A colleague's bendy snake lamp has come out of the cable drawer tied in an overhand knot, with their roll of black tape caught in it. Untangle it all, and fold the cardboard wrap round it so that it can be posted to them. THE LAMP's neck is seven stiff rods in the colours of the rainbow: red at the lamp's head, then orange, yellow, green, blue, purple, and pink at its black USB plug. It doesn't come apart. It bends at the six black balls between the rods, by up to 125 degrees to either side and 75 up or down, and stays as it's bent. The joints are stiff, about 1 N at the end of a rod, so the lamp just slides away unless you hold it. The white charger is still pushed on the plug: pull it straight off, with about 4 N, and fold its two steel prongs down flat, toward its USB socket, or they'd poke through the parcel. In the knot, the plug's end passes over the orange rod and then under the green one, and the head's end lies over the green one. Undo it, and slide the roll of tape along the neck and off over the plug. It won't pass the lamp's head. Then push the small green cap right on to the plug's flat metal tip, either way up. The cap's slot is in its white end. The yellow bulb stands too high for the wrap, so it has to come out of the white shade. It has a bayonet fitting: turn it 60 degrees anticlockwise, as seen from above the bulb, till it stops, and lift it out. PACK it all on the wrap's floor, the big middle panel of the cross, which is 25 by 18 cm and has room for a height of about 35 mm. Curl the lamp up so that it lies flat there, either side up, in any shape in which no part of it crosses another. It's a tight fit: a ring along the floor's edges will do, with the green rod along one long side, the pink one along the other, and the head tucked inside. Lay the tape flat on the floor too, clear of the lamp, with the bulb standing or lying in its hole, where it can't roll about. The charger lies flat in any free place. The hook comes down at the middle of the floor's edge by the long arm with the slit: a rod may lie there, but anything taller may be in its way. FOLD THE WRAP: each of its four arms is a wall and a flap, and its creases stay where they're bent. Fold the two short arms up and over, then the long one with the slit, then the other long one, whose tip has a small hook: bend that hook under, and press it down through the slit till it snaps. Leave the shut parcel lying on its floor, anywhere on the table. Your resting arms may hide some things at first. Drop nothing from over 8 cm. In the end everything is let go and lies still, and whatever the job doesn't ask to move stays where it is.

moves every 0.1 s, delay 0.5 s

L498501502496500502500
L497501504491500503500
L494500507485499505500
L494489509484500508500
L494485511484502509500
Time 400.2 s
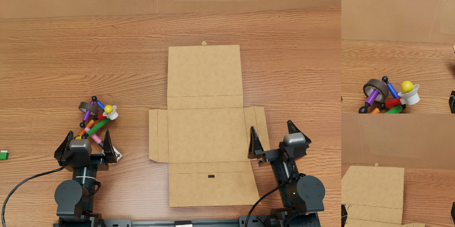C569 R560676307482503598598498518090 L446683302497509600600498503089

L494486512484503509500
L494487512484503509460
L494486513484504509460
L493485514484504508467
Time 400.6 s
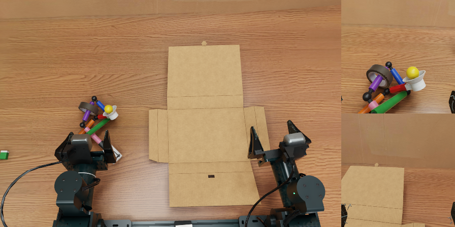C569 R560676307482503598598498518090 L444688303495526597600501505089

L492485515484505507486
L492486516484506507493
L493486517484506506500
L493486517484506505500
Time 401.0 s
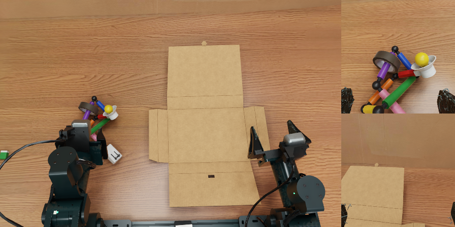C569 R560676307482503598598498518090 L441689304493549587600509503060

L492486517484506504500
L491486518485506504500
L491486519485507503500
L491488519484507502500
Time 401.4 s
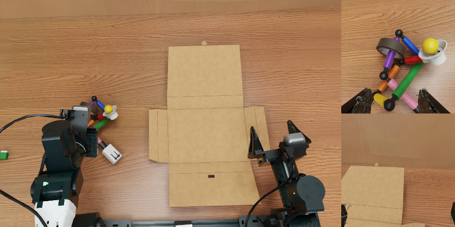C569 R560676307482503598598498518090 L438689306493571570599514496037

L490490519484507501500
L490491520484508500500
L490491519484508499500
L491492520484508498500
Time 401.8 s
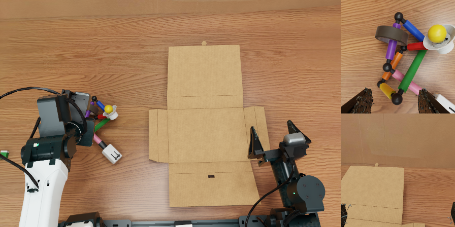C569 R560676307482503598598498518090 L436688308494587549598514488037

L491493520484508497500
L492500520487507497500
L493505518490505497500
L496504513494504497500
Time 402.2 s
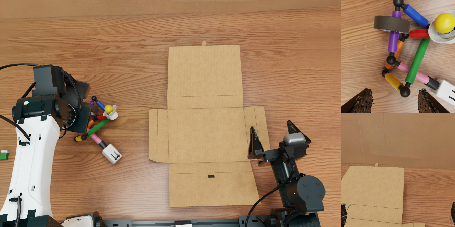C569 R560676307482503598598498518090 L433687311496597525597509479037

L497503510498503498500
L498502509
L498503508
L499506507
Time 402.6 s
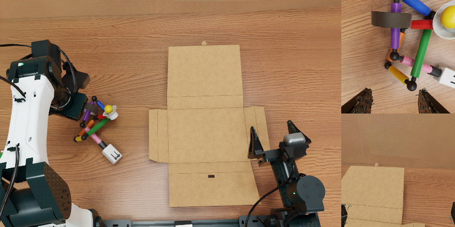C569 R560676307482503598598498518090 L430687315500600503596501472037

L498508507
L499511505500500498500
L500511502
L500509502
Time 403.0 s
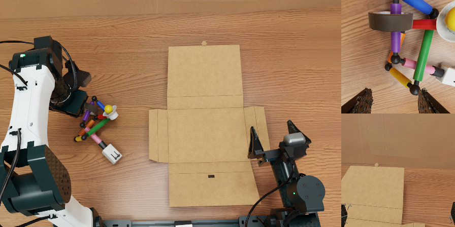C569 R560676307482503598598498518090 L430689316501600497595498469037

L500506501
L500504502
L500504502
L500504502
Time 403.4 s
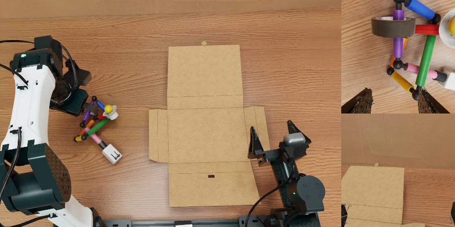C569 R560676307482503598598498518090 L429690318501600499595499469037

L500504502
L499504502
L499504501
L500502501
L500502500
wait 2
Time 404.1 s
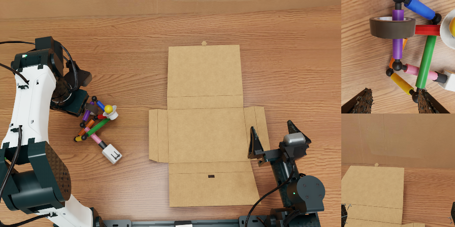C569 R560676307482503598598498518090 L429691318502600498595498469037

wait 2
L502516499499501499500
L503530497498501498500
L504529494497501498500
L504529496498502497500
L504527501501502497500
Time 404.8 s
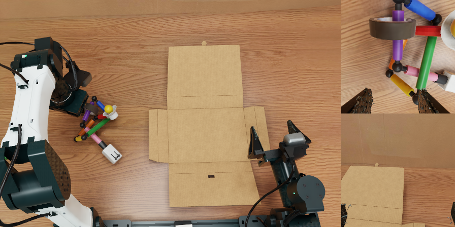C569 R560676307482503598598498518090 L429692318502600498595497469037

L503520501
L503518498
L502516500
L502513499
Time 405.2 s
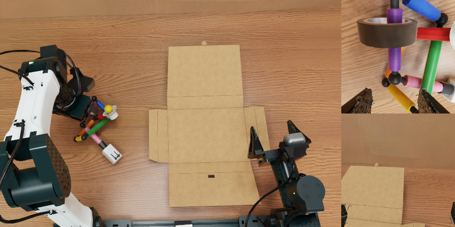C569 R560676307482503598598498518090 L430700317504600497595495469037

L502513498
L502511499
L502510500
L502506500
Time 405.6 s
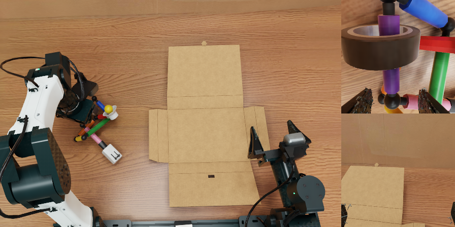C569 R560676307482503598598498518090 L430708318506600498594494467037

L501501502
L501499502
L501499502
L500493506503500500500
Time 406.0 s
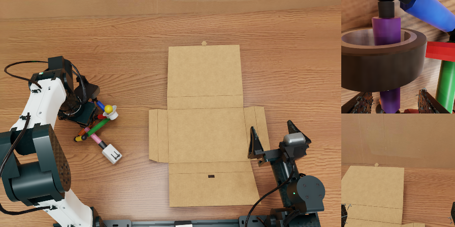C569 R560676307482503598598498518090 L431712318506600498594494467037

L500488510504500501500
L500489510504500501500
L499489510504500501500
L499489510504500501500
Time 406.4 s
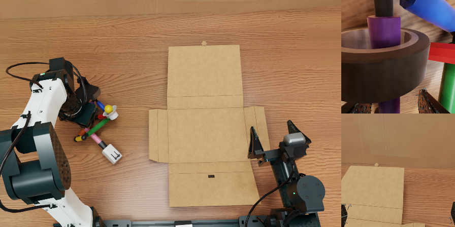C569 R560676307482503598598498518090 L431713317506600497594493467037

L499489510504500501500
L499489510504500501500
L499489510504500501500
L500490508503500501500
L501493504
L501495502
L501496501
L501496501
L501496501
L501496501
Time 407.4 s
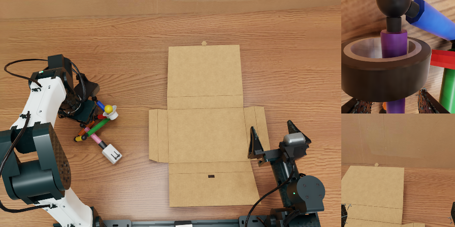C569 R560676307482503598598498518090 L430712320506600500594495467037

L501496500
L500497501
L500497501
L500497500
L500497500
L500497500
L500497500
L500497500
L500497500
L500497501
L499497501
L499498500
hold
L500499500500500500463
L500499500500500500463
L500499501500500500487
L500499501501500500487
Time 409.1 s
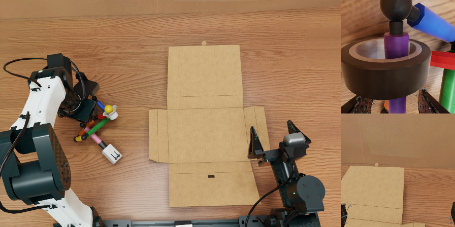C569 R560676307482503598598498518090 L430711320506600501594495467037

L500499501501500500487
hold
hold
hold
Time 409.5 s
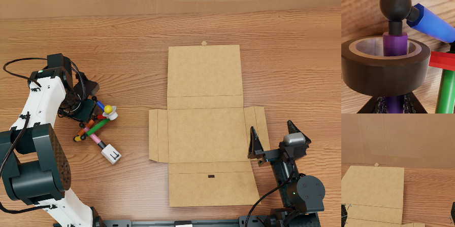C569 R560676307482503598598498518090 L430711320506600501594495467014

hold
R491502499499496500500 L500484498501499500490
R482504499498492499500 L500469497502499501490
R482504499497491499500 L500466501504499501490
R474507499496487498500 L499465508506499501490
R464507497496483498500 L500469506503498501490
R466506497496484498500 L501478503
R464507496496483497461 L507478505503497501490
R461506496496481497461 L514475505504496501490
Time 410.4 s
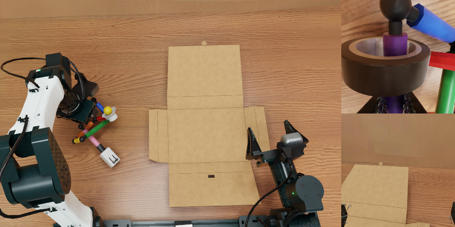C569 R557677306478504597598499522090 L431706318506600499594494467014

R466505496497483497482 L515478505504496500490
R465505495497482497500 L522478506506493501490
R460502494498480498500 L529480505506490500490
R465502494497482498500 L527484503505491500490
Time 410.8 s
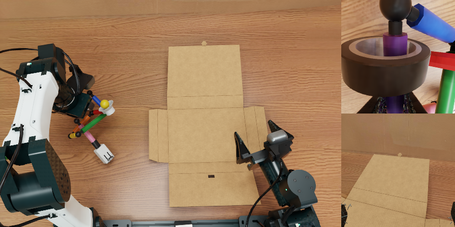C569 R549681305464511593593499536080 L431697319505600502595496469014

R464502494497482498500 L527482502506489500490
R460494495500480499500 L529479502507487501490
R463493496500482499500 L526482502506489501490
R462495496499481499500 L527479502506488501490
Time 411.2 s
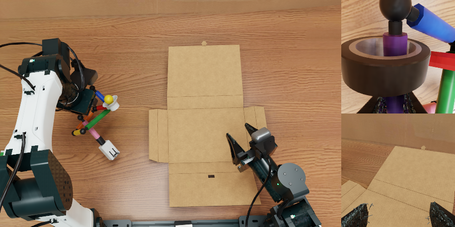C569 R538684304450516585586500551051 L436691319505600506596497472014

R458493496500479500500 L527477503507486501490
R462493497500481500500 L525479504507488501490
R459495495499479500500 L520481504507489500490
R456495494500477500500 L514484503505489501490
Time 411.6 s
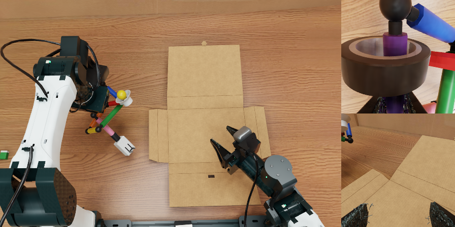C569 R528689302436524573576503565051 L447685319504599512598499479013

R461492495501480501500 L510488503504492501490
R464493495501481501500 L505492504504494501490
R466492495501483502500 L501494505503496501490
R466492497501483502500 L500495505503498501490
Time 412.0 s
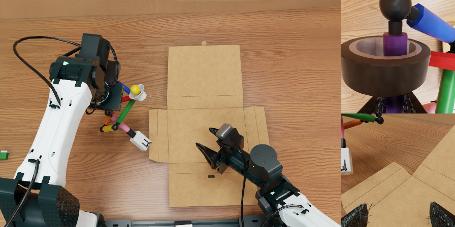C569 R518693301425530559564506577051 L457679319502598518599500487014

R470492496502485502500 L500496505502499501490
R479490497503489502500 L500496505
R482489500504492502500 L501496505
R482489503504494502500 L501496504
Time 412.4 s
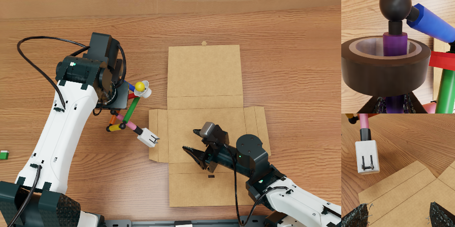C569 R509695299417534544550510586051 L460677319501598520600500494014

R482491504503495502500 L500497504
R483490504503496502500 L500497504
R484490505503497502500 L500497505
R484490506503497503500 L501497505
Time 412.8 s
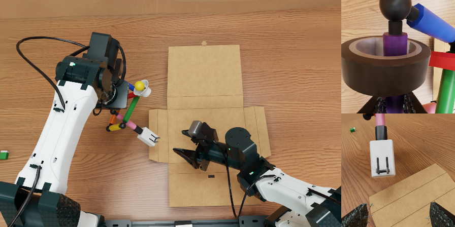C569 R503696298413535534540512591051 L460677319501598520600500495014

R485491506502498502500 L501497505
R488492505502498502500 L500497505
R491491504502499502500 L500497504
R493492504 L500497504
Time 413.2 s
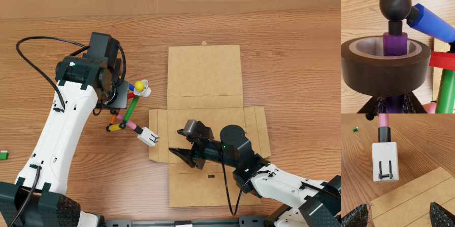C569 R499697299412535532538513592051 L460677319501598520600500495014

R493491504502499502500 L501497504
R493491504502499502500 L500497504
R493491504502499502500 L500497504
R493491504502499502500 L500497504
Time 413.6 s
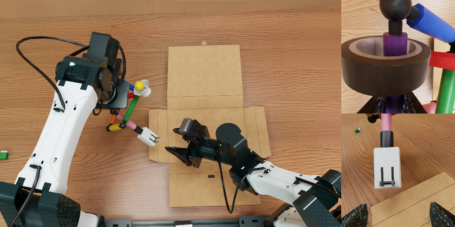C569 R497696299411534530536512592051 L460677319501598520600500495014

R493491504502499502500 L500497504
R494492502 L500497504
R496495501 L501497504
R498497500 L501499503
R499498500 L501500502
hold
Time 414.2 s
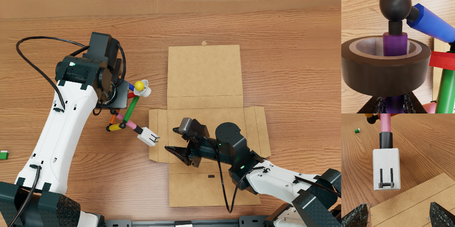C569 R497696300411534530536512592051 L460677319501598520600500495014

hold
R499498500
R499498500 L501501502
R499498500
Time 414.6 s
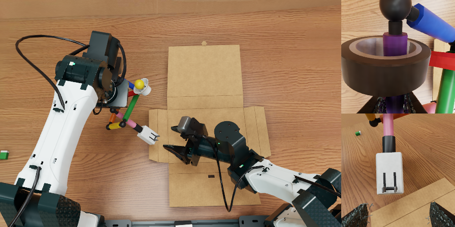C569 R496695300411533530536512593051 L460676319500598522600501496014

R499498500
R499498500
L500502501
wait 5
R491501502502500500500
R482502505503500499500
R477506508502500498500
R479507509
R485506508501502499500
R489506508
R491508508500503499500
R492508507500503498500
R493507506500503498500
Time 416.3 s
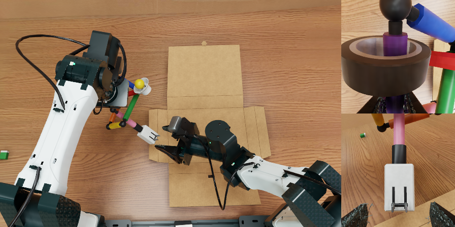C569 R489694300409532527532510594051 L460676320500597522600501496014

R494506507500503499500
R495507507500503499500
R496508506500503498500
R498506505
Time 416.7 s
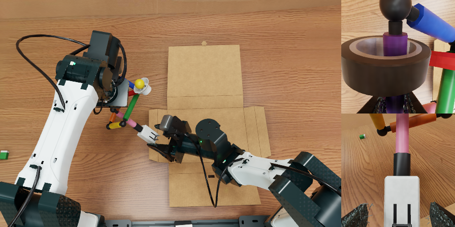C569 R484695302409531527531509595051 L460676320500598522600501496013

R500505504500502499500
R502505504
R502506503
R502505502499501499500
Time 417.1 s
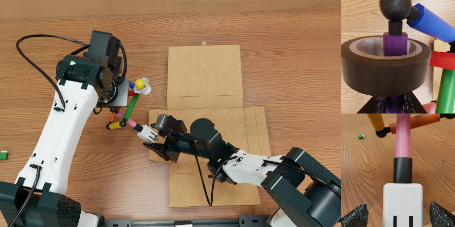C569 R481696302409531527531509595051 L460676320500598522600501496013

R502505501499500499500
R502505501
R502505501
R502505501
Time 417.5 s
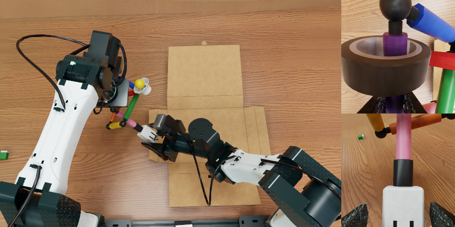C569 R480696303409531527531508595051 L460676320500598522600501496013

R502505501
R502504501
R502503501
R502502501
R501502501
R501502500
R501502500
R501502501
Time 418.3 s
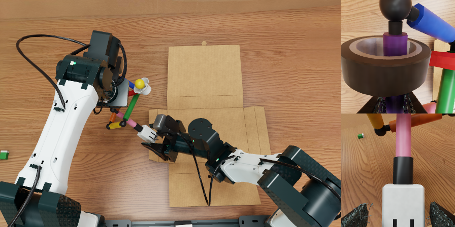C569 R480697303409532527531509595051 L460676320500598522600501496013

R501502501
R501501501
hold
hold
R501501500499500499460
R501501500499500499460
R501500500500500500466
R501499500500500500466
R501500500500500500466
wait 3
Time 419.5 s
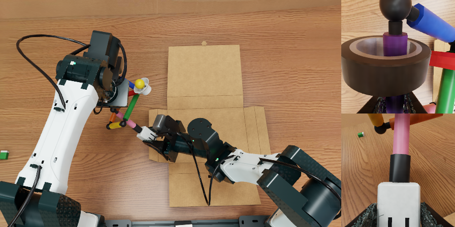C569 R480697302409532527531509595034 L460676320500598522600501496014

hold
R505499506502500499490
R509498512505501499490
R510497514506499498490
R509497514507498497490
R508497514508496496490
R508498515510494495490
R509497516511493494490 L497500500
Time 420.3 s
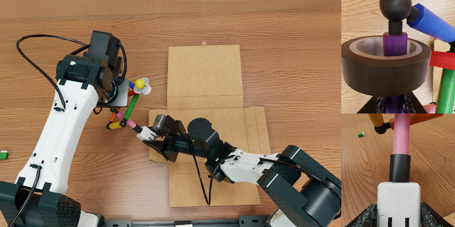C569 R481697303409532526531509595034 L461676320500598522600501496014

R509497516512492494490 L495500500500499502490
R514507507509492493490 L491499501
R519519498506493493490 L488499501
R519520496504495495490 L488498501
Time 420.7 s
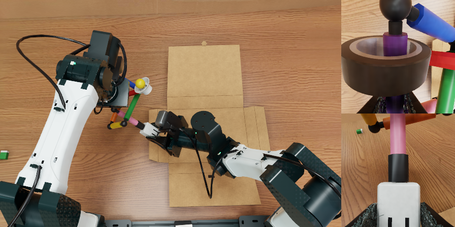C569 R483697306409534524528505596034 L461676320501598522600500496013

R520520496503498496490 L487498501
R522523495501500496490 L485497502501499503490
R521523495500501496490 L485496502501498503490
R517517494 L491495500
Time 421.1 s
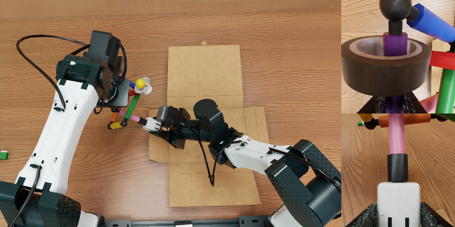C569 R485697309409537520520495598034 L461676320501598522600500496013

R516516494 L494495500
R516517493 L494494500
R516517493 L494493501
R514515492 L495493501
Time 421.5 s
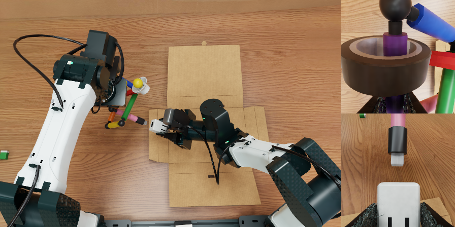C569 R490701309410538519517492598034 L459676320500598522600501496013

R513513493 L496492502
R510512493 L497492502
R509511494 L497492503
R504507495499498500490 L499491503
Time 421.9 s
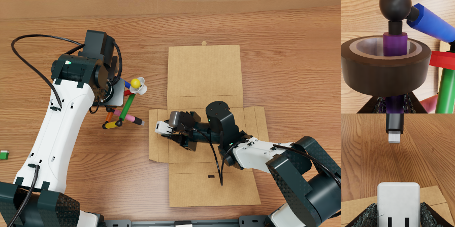C569 R494704309410539520518491598034 L458676320498598521600502496014

R501503496 L501491502
R498501497 L502492502
R497499499500499501490 L504493502502501499490
R495497500 L505492502
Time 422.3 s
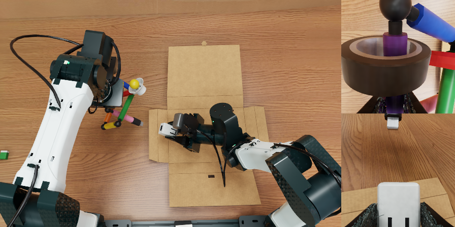C569 R496705308410539520517491598034 L457676320498598521600503496014

R493495502500499501490 L505493502
R493494502 L505493502
R494496501 L505493502
R496499498 L504493502
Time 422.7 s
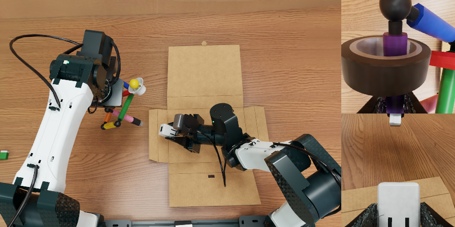C569 R496706308410539519516491598034 L457676320498598521600503496014

R497500498 L504493502
R497500498 L503493502
R497500498 L502495501
R497500498 L502497500
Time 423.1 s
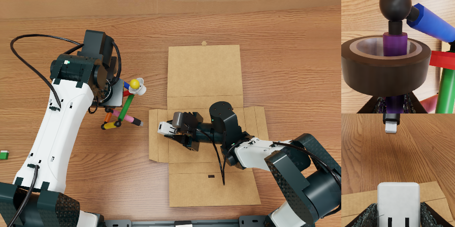C569 R495704309409537519517490598034 L457676320498598521600503496014

R497500498 L502498499
R498500499 L502498500
L501498500
hold
